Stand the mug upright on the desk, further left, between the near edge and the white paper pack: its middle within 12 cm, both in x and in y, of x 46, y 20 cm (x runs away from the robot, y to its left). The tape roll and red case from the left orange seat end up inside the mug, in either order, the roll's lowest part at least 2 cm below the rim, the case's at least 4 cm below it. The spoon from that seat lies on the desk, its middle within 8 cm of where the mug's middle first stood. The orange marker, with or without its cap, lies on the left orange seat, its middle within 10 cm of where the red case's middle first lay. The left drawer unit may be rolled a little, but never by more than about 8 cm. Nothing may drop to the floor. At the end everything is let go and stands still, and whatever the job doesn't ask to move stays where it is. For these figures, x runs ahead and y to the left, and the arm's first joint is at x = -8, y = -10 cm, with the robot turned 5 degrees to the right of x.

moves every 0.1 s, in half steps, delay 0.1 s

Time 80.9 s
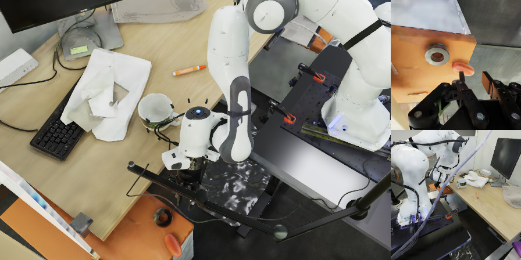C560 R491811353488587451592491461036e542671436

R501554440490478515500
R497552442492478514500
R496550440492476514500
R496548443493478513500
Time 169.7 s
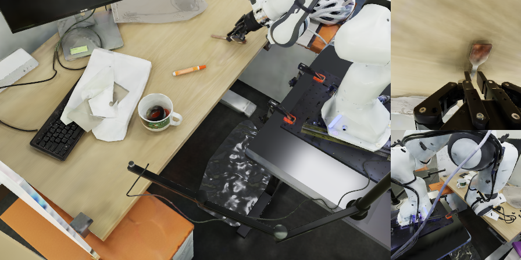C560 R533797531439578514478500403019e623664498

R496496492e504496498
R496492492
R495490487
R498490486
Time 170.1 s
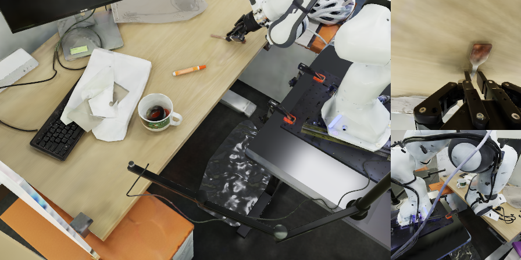C560 R533798532439577515478501403019e623665498

R498492486
R501492488
R504494491
R506496495
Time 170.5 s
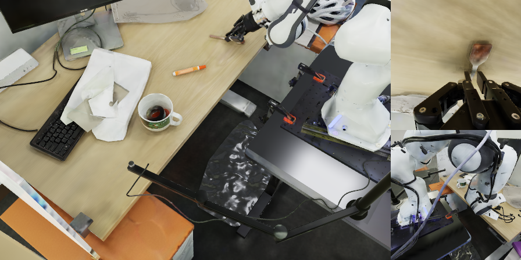C560 R531797530438577514478500402019e624665498

R507496497
R506496499
R504496501
R503498502
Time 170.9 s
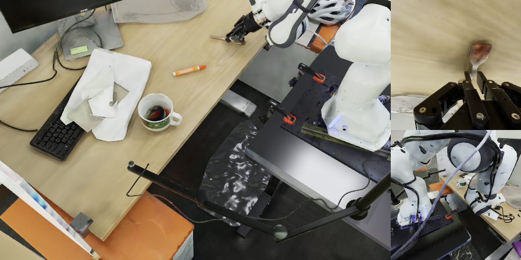C560 R532797530438577514478500402019e624664498

hold
hold
hold
hold
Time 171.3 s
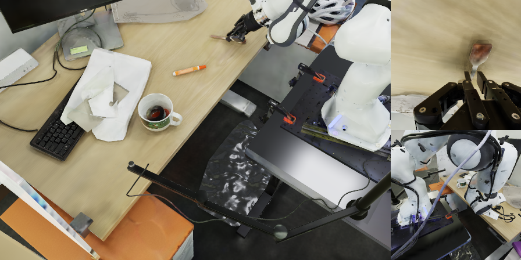C560 R533796530439578514479501402019e624663497

hold
R497502500499500502517
R497502500499500502517
R497500500499500502517
R497500500499500502510
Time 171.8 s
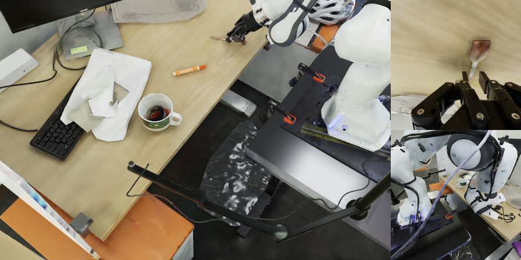C560 R533796530439578514479500402031e624663497

hold
hold
hold
hold
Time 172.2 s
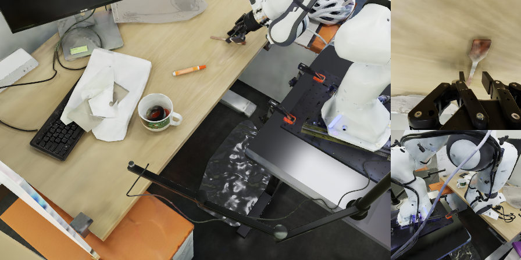C560 R533796530439578513479500402036e625663497

hold
R497502498
hold
R489474495
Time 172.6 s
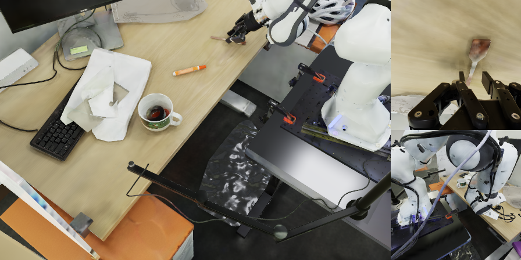C560 R532796530439578513479500402036e625663497

R479446488500496500500
R461436472501490498500
R452434454501484496500
R449440441501482491500
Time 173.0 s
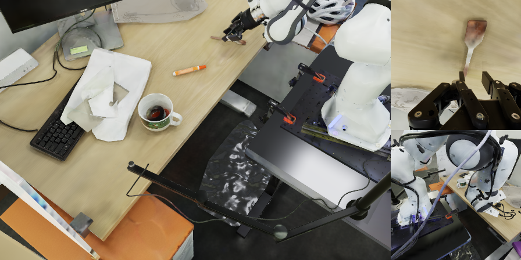C560 R527791528437576511481499402036e625662497

R463454449501484491500
R460466447503484490500
R455472443503482490500
R445476436503480490500
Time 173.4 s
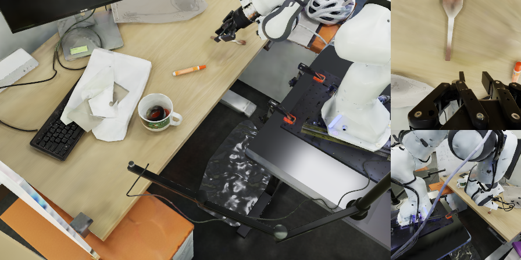C560 R519786521437577506490499401036e621657495

R454478447501484491500
R452482446503482490500
R453488449504482488500
R453490449504480488500
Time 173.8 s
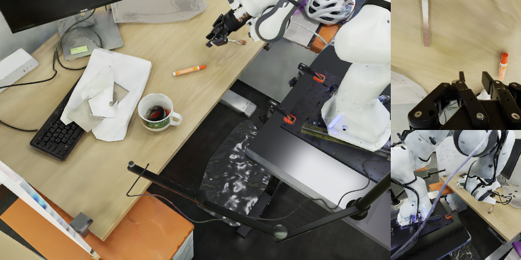C560 R510784512438578499499499400036e616655494

R454492455504482488500
R465492473504486491500
R474496481506488492500
R480500486506490492500
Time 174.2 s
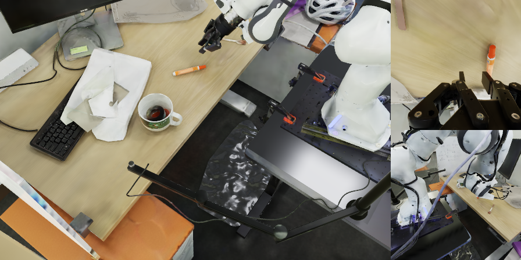C560 R503783504441580493508498400036e611654494

R482502487506490492500
R482502487506490492500
R481502489507490493500
R481502492507490493500
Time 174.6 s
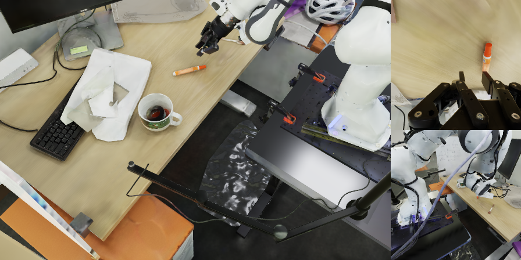C560 R501784501443582491512498401036e609654493

R483502493507492493500
R485502494507492493500
R488502496506492495500
R493502500506494495500
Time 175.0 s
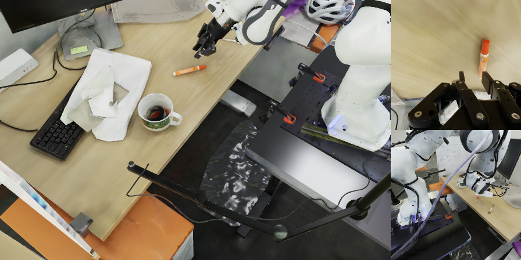C560 R499785498445583490515498401036e607654493

R497500505505496496500
R497498505505496496500
R497498505505496496500
R497498505507496497500
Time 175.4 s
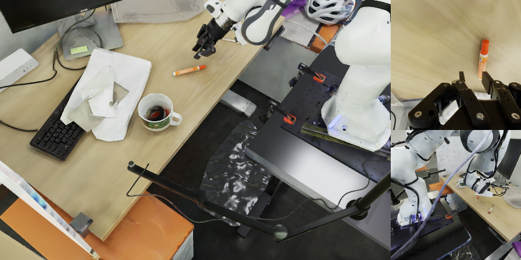C560 R499785498445583490516498401036e606654493

R497496505506498499500
R499498504
R504498505
R505500506
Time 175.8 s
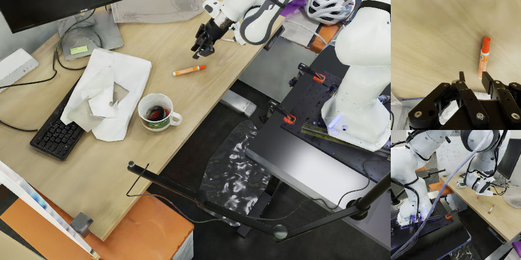C560 R498785498446583490517500401036e605654492

R505500503
hold
hold
R501500496
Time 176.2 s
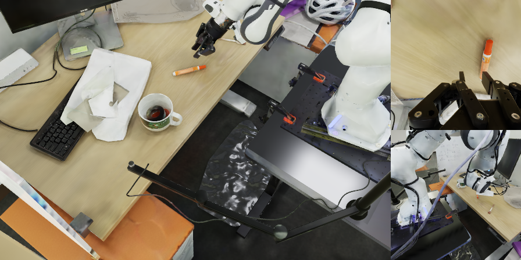C560 R498785499446584492517501402036e604653492

R499500494
R499500494
R499500494
R501500496
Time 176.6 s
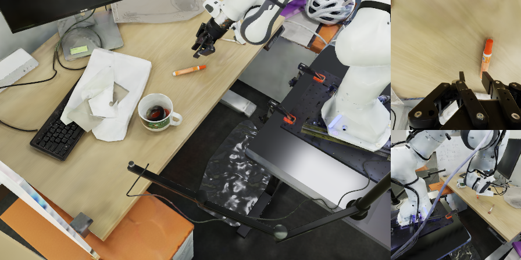C560 R498785499446584492517501401036e604653492

hold
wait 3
R493508490501494496505
R486518478500488493505
R482534467501484488500
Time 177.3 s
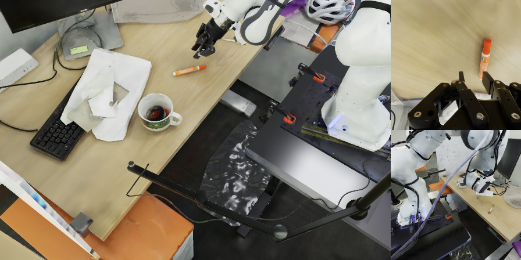C560 R498785498446584491517500401039e603653491

R481544464502482487500
R479546470503484490500
R481548482504486491500
R486544492503490492500
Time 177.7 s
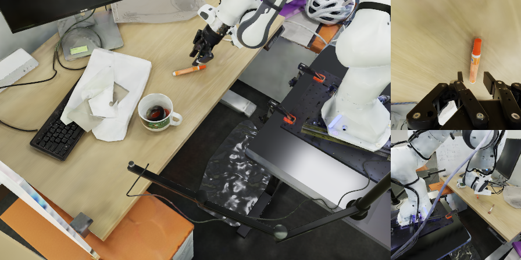C560 R496789491451586488524500403041e599653490

R490542497502492494500
R490538500501494496500
R490538500501494496500
R491538499501494496500
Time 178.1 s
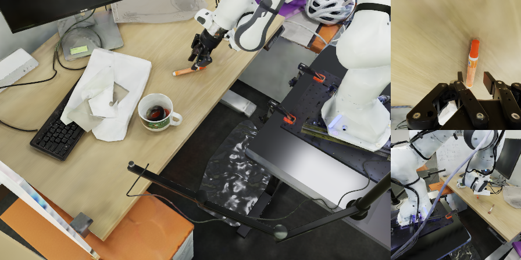C560 R496792490453587487526500403041e595654490

R490540497502494497500
R488538496502494497500
R488532499
R489526502
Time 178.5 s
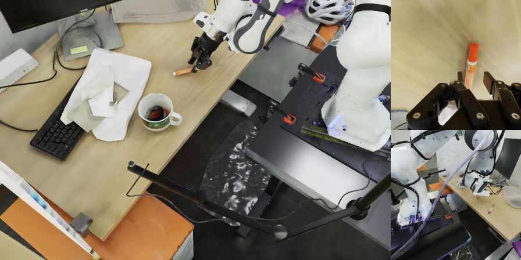C560 R495795489455588487528500404041e594655490

R489520505
R491520506
R491518506
R492518504
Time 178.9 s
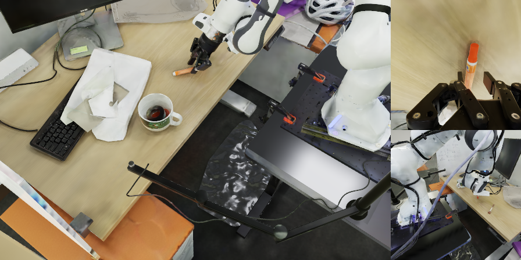C560 R495795489455588487528500404041e593656490

R492518504
R494514501
R497508500
hold
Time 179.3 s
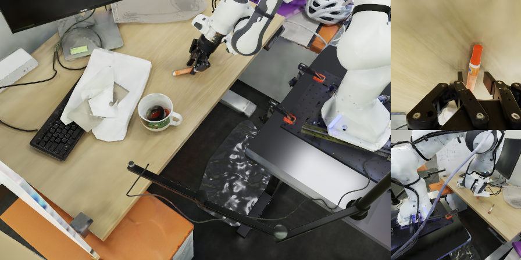C560 R494797489455588487528500404041e592658490

hold
R502496501
R503496500
R503498500
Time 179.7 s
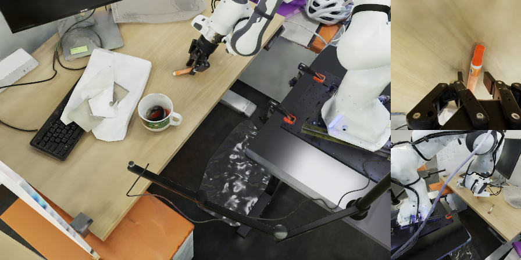C560 R494797489454588487529500404041e592659490

R504498501
R504498501
R503496500
R503496500
R502496501
R502496501
R502496501
R502496501
R502496501
R503496500
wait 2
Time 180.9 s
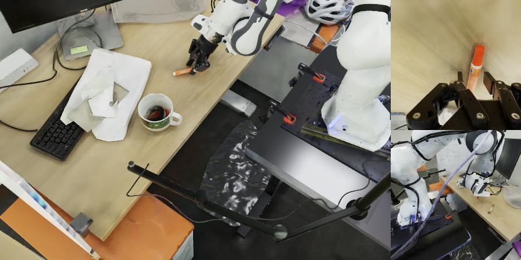C560 R494797489455588487529501404041e592659490

hold
R502500497
R502500497
R502500497498500499460
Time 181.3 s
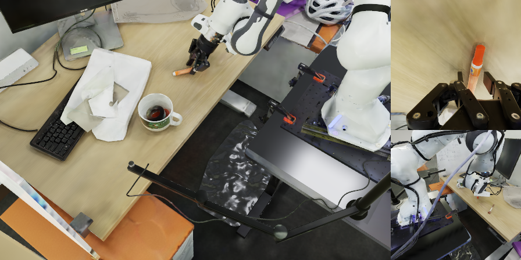C560 R494797490455588487529500404041e592658490

R502500497498500499460
R502498497500500500462
R500498497499500502472
R500496497499500502482
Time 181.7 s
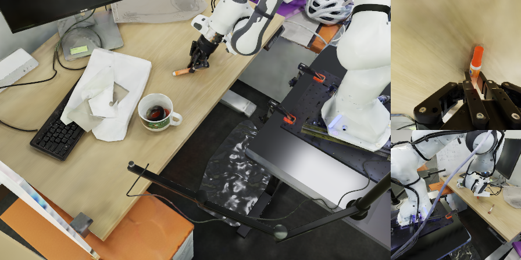C560 R494798489456589487529500404015e592658490

R498498499499500502484
R497498500499500502484
R497500500500500500484
hold
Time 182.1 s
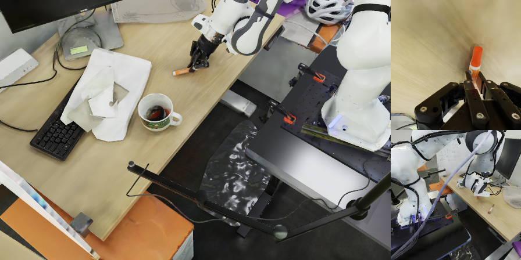C560 R494797489455588486528500404015e593658490

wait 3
R501478478
R503454458502500501490
R506424423502500504490
R509400398504500508490
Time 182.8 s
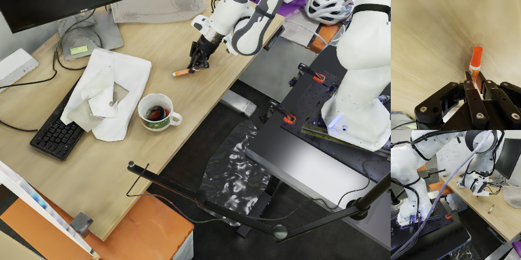C560 R494795486455588485529499404015e592656489

R514390380507498507490
R522390376508498506490
R523404391507500505490
R522418407508500503490
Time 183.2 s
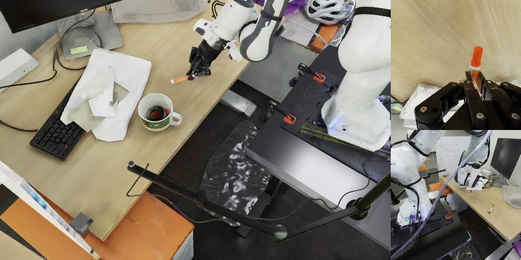C560 R494780464451586483533501406015e586641477

R520430423507502505490
R516448450505502503490
R512456449505502503490
R506460443505500503490
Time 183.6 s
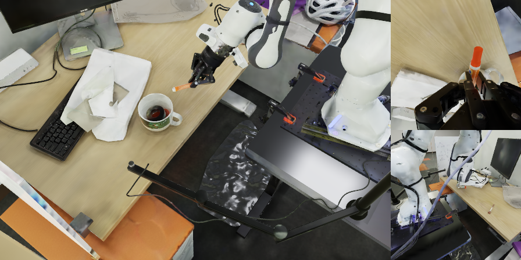C560 R497773452451585483536502407015e582632466

R503460431504498505490
R500464441
R497472439503496502490
R495480435503492500490
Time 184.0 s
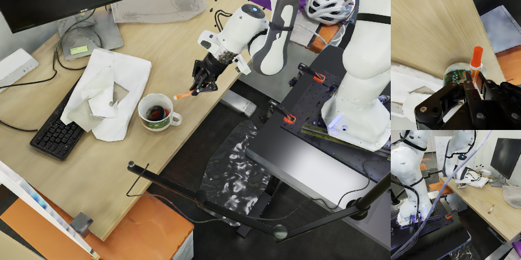C560 R497770441451585481539502408015e581628460

R492484425501490498490
R490486439500492500490
R486498436500492497490
R484510432499490494490
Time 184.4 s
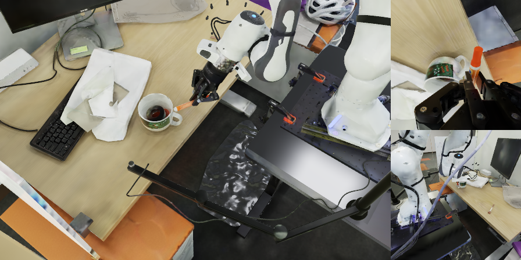C560 R497769430453585477546501411015e579626456

R481518423500486493490
R479518433499488494490
R472528433497488493490
R464538433497488493490
